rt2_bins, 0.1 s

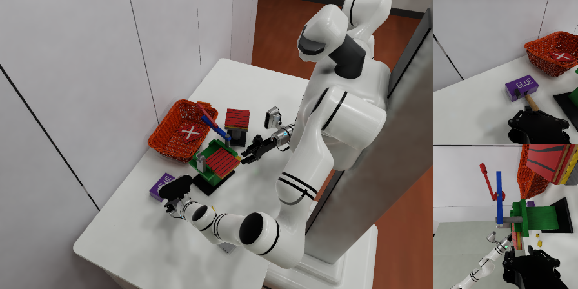R 204 76 132, 56 83 -1, 0 -1 -100, 38. L 386 282 49, 60 -38 -71, -54 -84 0, 0. Camera 59 662 912, 25 -59 -77, -92 -39 0

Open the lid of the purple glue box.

0 129 127 129 128 128 128 102 128 128 128 128 128 128 255
